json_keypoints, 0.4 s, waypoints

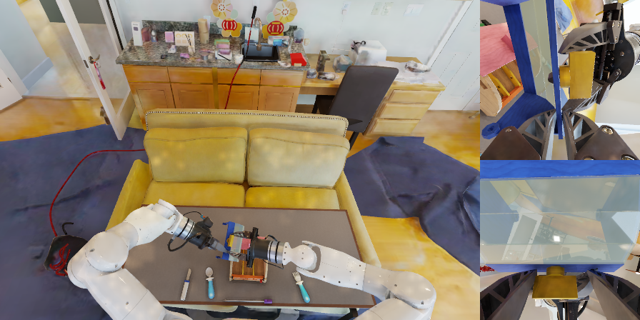R 362 79 494, 25 93 -28, -93 15 -34, 56. L 335 105 472, -22 -84 -49, -40 -38 83, 5. Camera -59 54 1451, 67 1 -74, 5 -100 3
{"right": {"points": [332.3, -32.7, 527.0, 397.5, 73.1, 506.7, 326.9, 84.2, 480.6]}, "left": {"points": [360.4, 206.2, 531.0, 329.5, 100.2, 482.3, 339.7, 109.8, 461.5]}}

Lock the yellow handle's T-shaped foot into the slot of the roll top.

{"right": {"points": [334.9, -30.4, 553.0, 393.2, 73.7, 512.3, 319.0, 79.1, 492.6]}, "left": {"points": [348.8, 207.6, 526.9, 320.8, 98.3, 484.8, 326.5, 105.5, 467.0]}}
